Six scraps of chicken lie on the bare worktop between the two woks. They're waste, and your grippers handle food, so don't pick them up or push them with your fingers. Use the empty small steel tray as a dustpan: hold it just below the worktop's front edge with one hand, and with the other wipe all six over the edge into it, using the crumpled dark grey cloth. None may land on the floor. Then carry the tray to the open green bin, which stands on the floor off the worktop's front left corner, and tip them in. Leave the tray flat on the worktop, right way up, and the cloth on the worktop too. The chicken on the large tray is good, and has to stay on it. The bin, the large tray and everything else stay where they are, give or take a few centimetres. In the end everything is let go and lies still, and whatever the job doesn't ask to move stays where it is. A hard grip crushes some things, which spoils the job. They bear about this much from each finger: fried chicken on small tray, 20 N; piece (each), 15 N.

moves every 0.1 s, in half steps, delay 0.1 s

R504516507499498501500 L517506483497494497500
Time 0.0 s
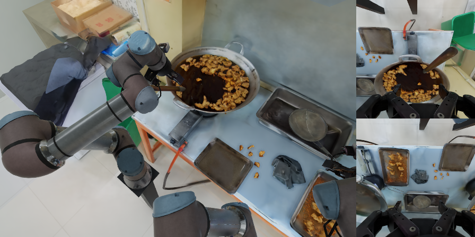C557 R637670307531587538420502560087 L494673418530588536421502562087

R508530514496496501500 L532514467494488494500
R515558527490492504500 L563526433487476490495
R521580539489488505500 L588538407482468484495
R527610551483484508500 L618550378475458480490
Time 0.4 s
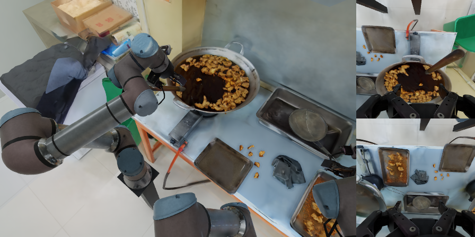C557 R638674309529588536419503559087 L499675413531589535418506557087

R533632563481480510500 L640560354471450475490
R535652571477478511500 L651572337468444473489
R538664577476476512500 L657580329465438472490
R541670580476476512500 L652596323464436471488
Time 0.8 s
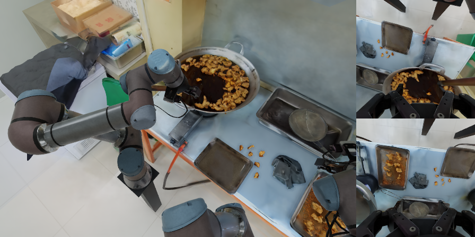C557 R643690317523592531414504551087 L516683396533589530409521536077

R541674583473476512500 L646608323462434470489
R541674583473476512500 L635628326461432468485
R541676583473476512500 L623644328461432468487
R541676583473474512500 L606662336461432468483
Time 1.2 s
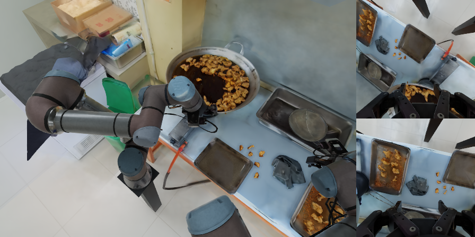C557 R648711326515596523409504542087 L533696375537589526407537506066

R541676583476474512500 L592676342461432468485
R544674583476474512500 L573692351461432468482
R544674583476474512500 L559704360462432467484
R542674581474476511500 L543714369462434467481
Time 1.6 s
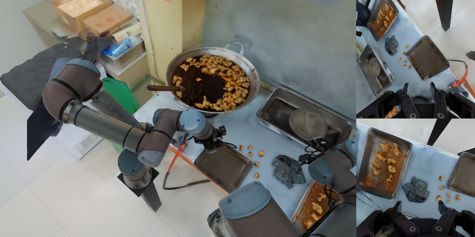C557 R653732336508599514405503532087 L545717356542588523416547474051

R542674581474476511500 L531722376464436468483
R540672573477478511500 L519724390467440471483
R536670566480480508500 L507724401469446474486
R529664553484486507500 L494716425475456480490
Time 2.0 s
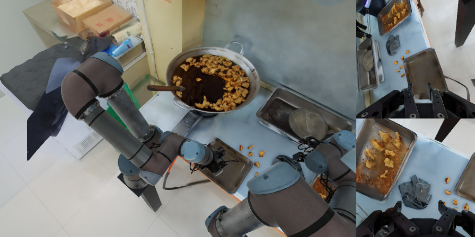C557 R658752345502600504403501523087 L549744341547585522433551446034

R523660541490490504500 L483708445479466484492
R518650530494494503500 L471696467487478490500
R512642521 L465684484492488494500
R510620516 L466656494496494496500
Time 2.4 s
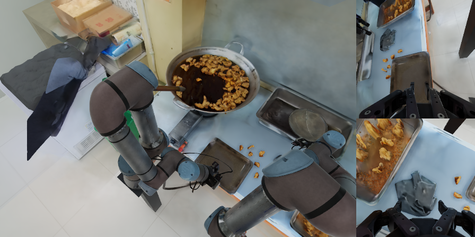C557 R661771350500600500402500519087 L548770334549584522444550434026

R507600510 L469632499
R503570506 L476590501
R501544504 L483556503
R500526503 L490530501
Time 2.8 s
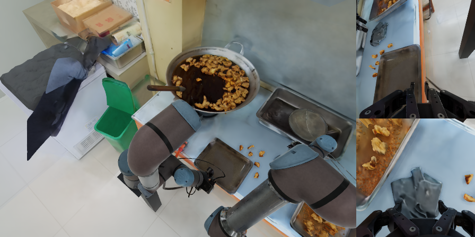C557 R662782351500600500402500518087 L544784334550584521445550433026

R499514501 L496514501
R500508500 L497506500
R499504499
hold
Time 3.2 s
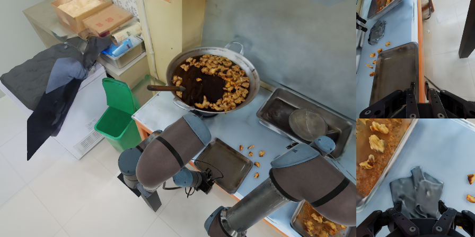C557 R662783351500600500402500518087 L544786334550584521445550433026

hold
hold
hold
hold
R501504501500500500485 L510512504
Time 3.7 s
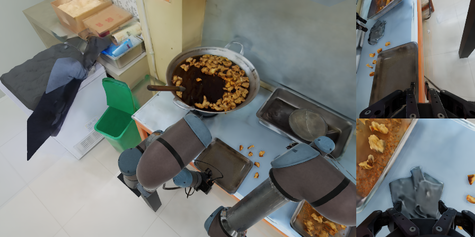C557 R662784351500600500402500518087 L543786334550584521445550433026

R500508503500500500485 L518524507
R500514503500500500470 L525538512
R500518503500500500471 L531548515501498501500
R500520503500500500470 L534554515
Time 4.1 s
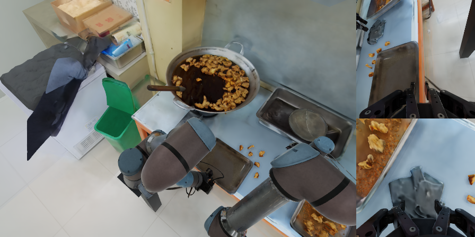C557 R662785351500600500402500518072 L546789335550584522445550433026

R499522501500500500471 L534556515
R499524501499500499473 L525542512500498500474
R499526501499500499474 L517530509499500501474
R499530501499500499487 L510518504499500501474
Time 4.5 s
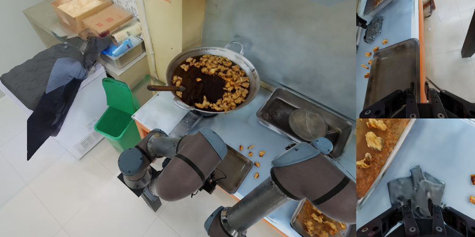C557 R661787352500600499402500518042 L549795336550584522446550433026

R499532501500500500488 L506510503
R500524500500500500468 L503504500500500500486
R500514500500500500469
R500508500500500500469 L499484496506500497500
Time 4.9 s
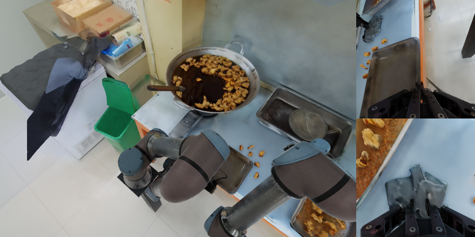C557 R661791352501600499402501518030 L550796337550584522446550433004

R500502500500500500470 L497466491510500493500
R500502500500500500485 L498448469511500492496
R500502500500500500486 L501436446512500489496
R500502500500500500486 L501442435509500492496
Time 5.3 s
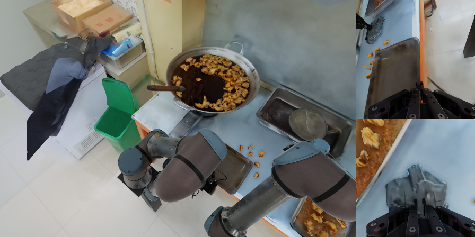C557 R661791352501600499402501518014 L550792335552582525447554435004

L503450428506500494496
L502466445
L502478462
L502488479
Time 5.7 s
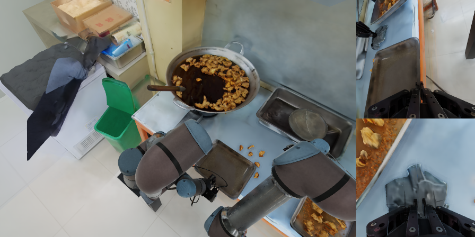C557 R661791352501600499402501518014 L550786327553580527448556436004

L502494490
L501496496
L501498496
hold
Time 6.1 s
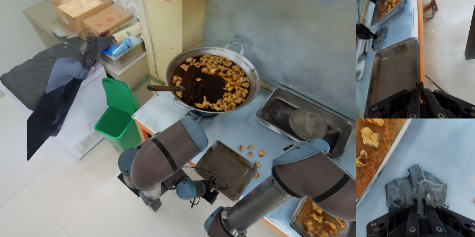C557 R661791352501600499402501518014 L550785326553580527448557436004

hold
hold
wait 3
R507498516503504500490 L488502484
R514498531507506499490 L475504468
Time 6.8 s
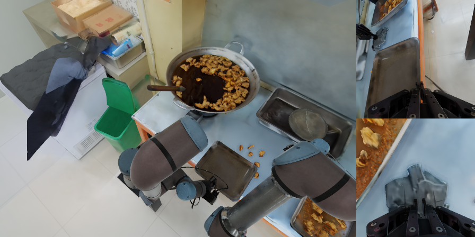C557 R661791352501600499402501518014 L550785325554580527448557436004

R523498556511510497490 L452506435497500500496
R533496574516512496490 L434508408496502501496
R537496587520514495490 L412508377
R538494594520514495490 L397510352
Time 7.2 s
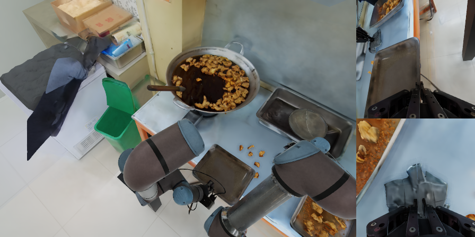C557 R664791358502600504402501522014 L544786317553580526448556435004

R531494598520516495490 L387510340496502501496
R525494601520516495490 L381510331
R511496601518516496490 L391522330
R500496600517516495490 L400536333
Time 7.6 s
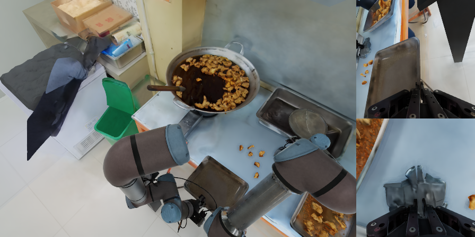C557 R667791369504599511404501528014 L531788297553581524447554435004

R483496597514514497490 L432566360
R470496593511514497490 L461594385
R457496586509512497490 L492612419
R450496578506512497490 L514624445
